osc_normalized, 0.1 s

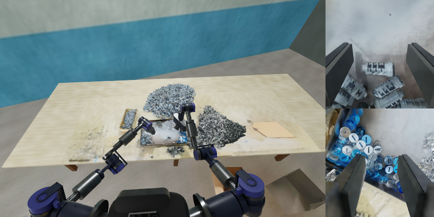R 634 -230 119, 1 0 -100, 85 53 1, 29. L 684 44 36, 23 -14 -96, -55 -84 -1, 49. Camera -100 -60 1252, 67 -2 -75, -6 -100 -2

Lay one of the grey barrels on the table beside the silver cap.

[0.000, 0.000, 0.000, 0.000, 0.000, 0.000, 0.39, 0.001, -0.002, -0.019, 0.000, 0.000, 0.000, -0.06]
